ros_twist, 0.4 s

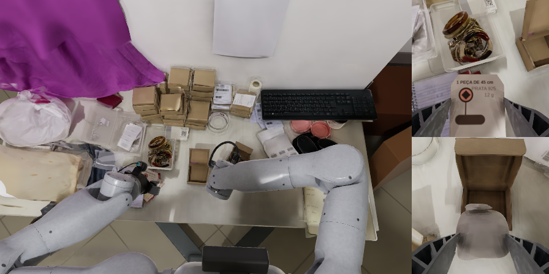R 380 -31 80, 38 -17 -91, -42 -91 -1, 47. L 316 254 128, 39 -13 -91, -32 -95 0, 57. Camera 48 53 1190, 38 1 -93, 4 -100 1

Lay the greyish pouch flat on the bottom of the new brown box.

right_twist: {linear: {x: -0.071, y: 0.075, z: -0.006}, angular: {x: -0.01, y: 0.02, z: 0.44}}
right_gripper: {position: 0.044}
left_twist: {linear: {x: 0.000, y: 0.000, z: 0.000}, angular: {x: 0.00, y: 0.00, z: 0.00}}
left_gripper: {position: 0.055}
